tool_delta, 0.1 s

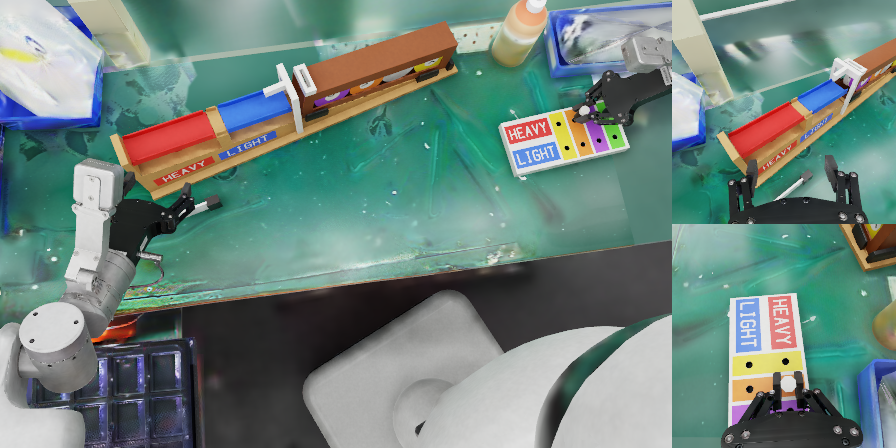R 404 897 393, -69 71 -13, -19 -1 98, 13. L -237 752 221, 16 54 83, 98 0 -19, 70. Camera 948, 0 97 22, 100 0 0

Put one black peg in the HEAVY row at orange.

R495499505500500500487 L500500500500500500501
